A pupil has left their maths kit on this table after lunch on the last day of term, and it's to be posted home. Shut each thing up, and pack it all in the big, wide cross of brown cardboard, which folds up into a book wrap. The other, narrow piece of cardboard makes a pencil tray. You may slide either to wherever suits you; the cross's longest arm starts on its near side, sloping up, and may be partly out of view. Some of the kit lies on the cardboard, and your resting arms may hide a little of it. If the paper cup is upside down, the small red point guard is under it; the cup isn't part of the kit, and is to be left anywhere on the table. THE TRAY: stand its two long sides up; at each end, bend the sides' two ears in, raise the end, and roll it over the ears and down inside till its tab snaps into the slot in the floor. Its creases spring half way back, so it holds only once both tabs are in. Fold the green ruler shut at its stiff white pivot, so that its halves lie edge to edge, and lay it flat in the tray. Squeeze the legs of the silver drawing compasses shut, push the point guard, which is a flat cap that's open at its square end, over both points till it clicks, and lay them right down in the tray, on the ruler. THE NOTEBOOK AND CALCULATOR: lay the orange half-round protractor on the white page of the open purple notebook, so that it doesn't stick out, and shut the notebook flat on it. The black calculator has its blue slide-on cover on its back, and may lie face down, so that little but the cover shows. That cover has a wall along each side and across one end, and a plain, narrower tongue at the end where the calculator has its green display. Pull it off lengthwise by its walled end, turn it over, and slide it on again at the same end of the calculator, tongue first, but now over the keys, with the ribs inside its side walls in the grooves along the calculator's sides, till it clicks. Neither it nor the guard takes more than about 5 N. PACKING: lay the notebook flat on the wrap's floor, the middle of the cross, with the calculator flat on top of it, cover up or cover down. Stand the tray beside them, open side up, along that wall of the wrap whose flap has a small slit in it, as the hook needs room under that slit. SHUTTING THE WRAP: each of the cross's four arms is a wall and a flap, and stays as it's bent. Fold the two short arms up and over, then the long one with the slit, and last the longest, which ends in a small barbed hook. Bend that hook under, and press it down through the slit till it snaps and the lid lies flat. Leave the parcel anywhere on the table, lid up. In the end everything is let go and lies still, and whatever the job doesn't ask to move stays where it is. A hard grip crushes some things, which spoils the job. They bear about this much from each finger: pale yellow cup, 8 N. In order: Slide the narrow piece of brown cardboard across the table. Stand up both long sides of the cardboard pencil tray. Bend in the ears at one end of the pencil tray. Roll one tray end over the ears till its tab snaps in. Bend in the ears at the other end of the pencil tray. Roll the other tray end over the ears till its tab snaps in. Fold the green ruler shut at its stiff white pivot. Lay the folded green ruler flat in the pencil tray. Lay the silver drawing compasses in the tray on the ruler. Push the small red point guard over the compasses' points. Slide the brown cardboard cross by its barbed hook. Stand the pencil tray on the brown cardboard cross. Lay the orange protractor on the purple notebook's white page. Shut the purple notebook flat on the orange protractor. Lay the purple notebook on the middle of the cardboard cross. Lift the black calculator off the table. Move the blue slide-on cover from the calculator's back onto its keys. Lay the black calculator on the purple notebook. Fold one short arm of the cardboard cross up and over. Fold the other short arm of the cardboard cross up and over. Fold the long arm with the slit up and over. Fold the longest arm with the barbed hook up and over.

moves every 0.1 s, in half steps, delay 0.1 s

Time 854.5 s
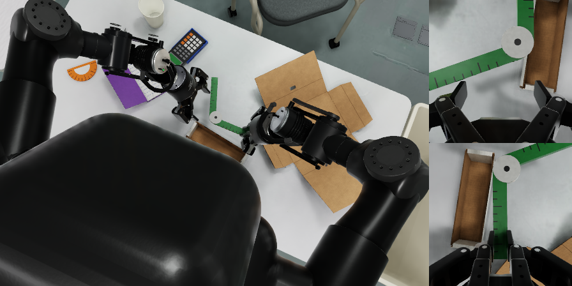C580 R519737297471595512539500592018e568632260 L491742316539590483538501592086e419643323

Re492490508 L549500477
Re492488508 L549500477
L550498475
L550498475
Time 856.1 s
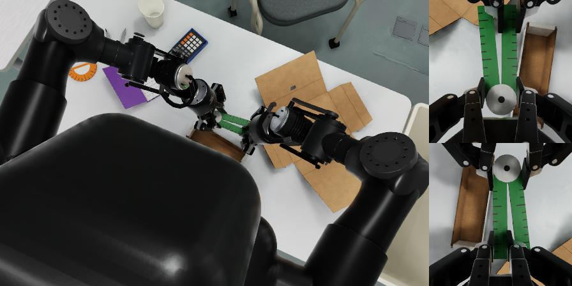C580 R519737297471595512539500592019e567630261 L503739307540590483538500592041e428644323

L501498497500502500485
L500498496
hold
hold
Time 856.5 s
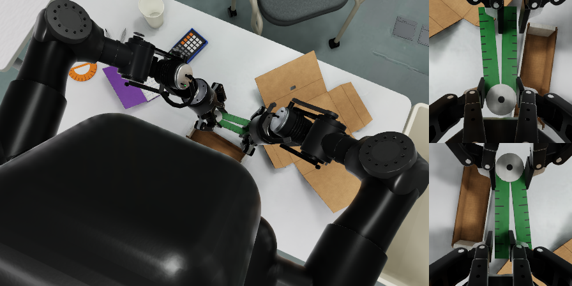C580 R519737297471595512539500592022e567630261 L503738307540590483538500592041e428643323

hold
R519498494
R532498489
R540500488
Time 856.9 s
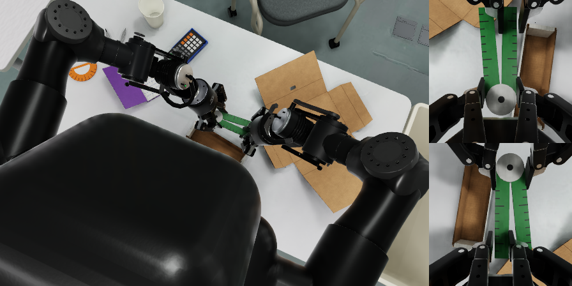C580 R520737296470595512539500592022e568630261 L504738307540590483539500592040e428643323

R527502491 L498502501500498500484
R513498490 L499502503500498500482
R512498488 L499502503500498500482e507490501
R515500489 L499500503500500500482e509488501
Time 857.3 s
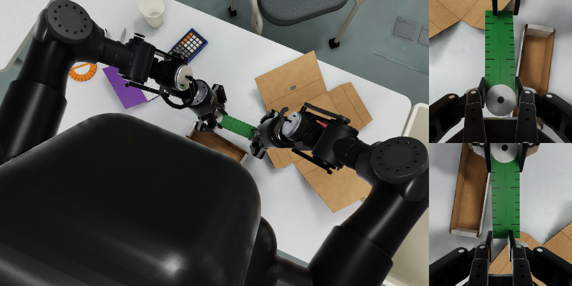C580 R526737295472595513539499592022e571629259 L503739306540590483538501592038e429643323

R511500491 L504496505
R511500491
R509500490
R509500490
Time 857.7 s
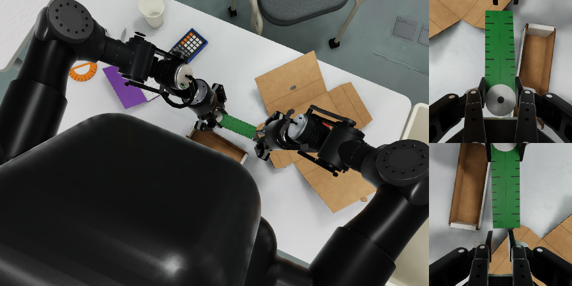C580 R529737294472595513539499592022e572628258 L503738306540590483539500592038e429642323

R507498491
R503500492
R500500496
R498500496
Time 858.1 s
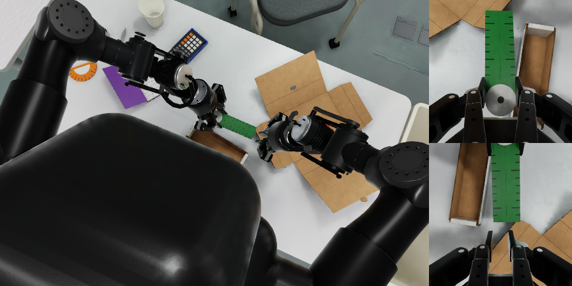C580 R530737293472595513539499592022e574628256 L503738306540590483539500592038e429642323

R498500496
R498500496
R498500496
hold
R542506507501530497507 L485508474500508500490
R587512516503562497507 L469518450500516500490
R607514518504574498511 L461522438498520501490
R607516518505572502508 L464522445498520501490
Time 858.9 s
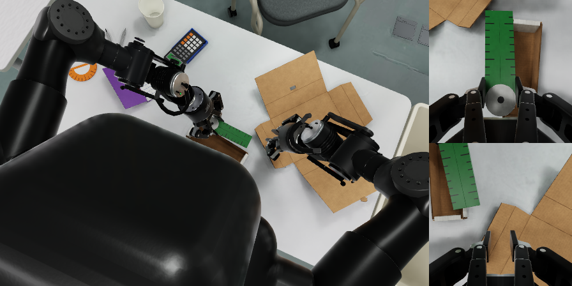C580 R543739296479595523568498573031e579630250 L499741299538590479548500588038e430643323

R608516520509572505512 L477526464505512513490
R610516519511572506508 L487530484514504524490
R607518518512570508512 L500530489517502525490
R607520518515570511508e519542447 L503530492516502528490
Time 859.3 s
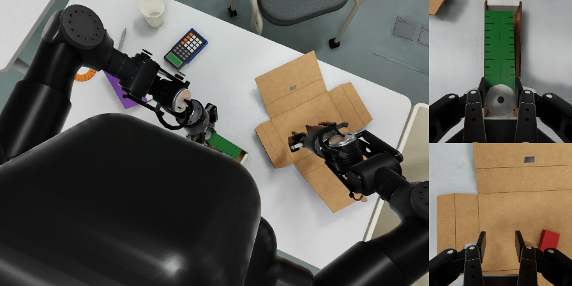C580 R562742300489592537594498535043e584634242 L495747295526595484551500586038e434645322

R606530516509540507505e504542468 L505524491509502516490e558502483
R608544509501512502500 L507518491e532498489
R562524513 L503510501
R512510504
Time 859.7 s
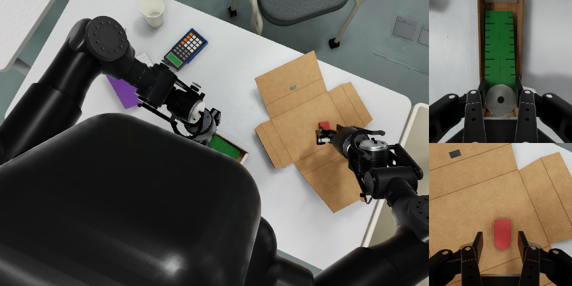C580 R583747303495590544599500511049e585641237 L495751294517598489552500585038e443646319

R492502501 L499500498500500500506
R496500502
hold
R496500502
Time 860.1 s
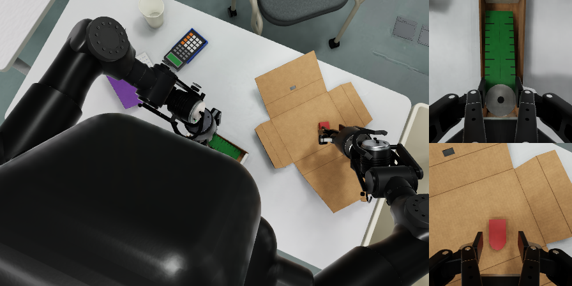C580 R584748303495590544599500511049e585642237 L495752294517598490552500585039e443646319

hold
L499500498498500501514
L500500500500500500510
L501500502500500500505
hold
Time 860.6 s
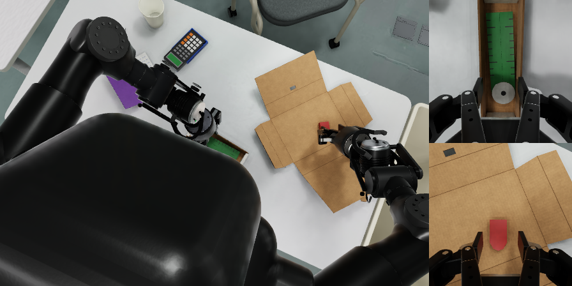C580 R584748303495590544599500511049e585642237 L495752294517598489552500585049e443646319

hold
hold
L501476502500500500512
L501450502500500500512
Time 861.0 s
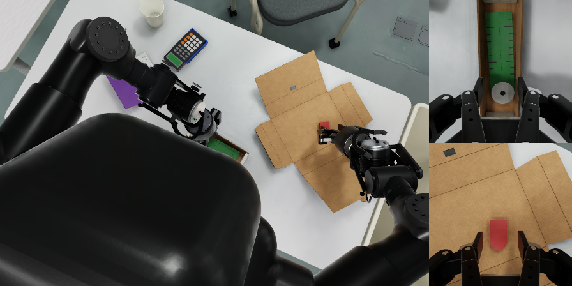C580 R584748303495590544599500511049e585642237 L495750293517598489552501585052e443644319

L502462504502500499507
L500488506e505482502
Le506490500
hold
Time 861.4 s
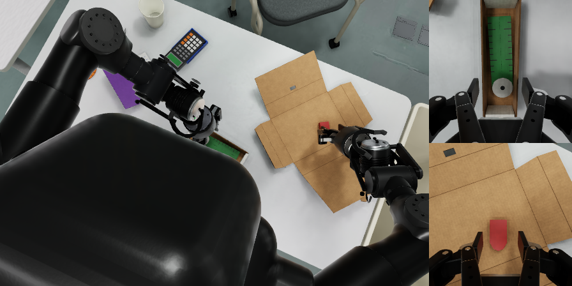C580 R584748303495590544599500511049e585642237 L495746294517598489552500585059e442640320

hold
hold
L464498534512516502500
L430496570521530504500
L415494592525532507500
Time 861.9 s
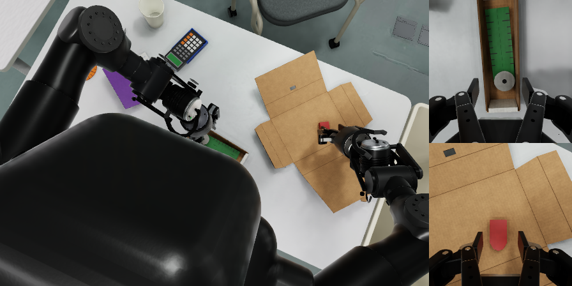C580 R584748303495590544599500511049e585642237 L488746300514599495562495578059e441637321

L415492594526532506500
L415492592525532509500
L417492591524532512500e488454503
L418492590524534512500e492460501
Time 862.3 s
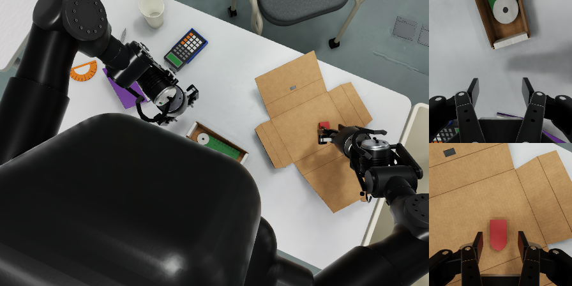C580 R584748303495590544599500511049e585642237 L472745316509599508578488562059e437628323

L420492589524534512500
L417492587523532514500
L416492585522532517500
L417492587520532518500
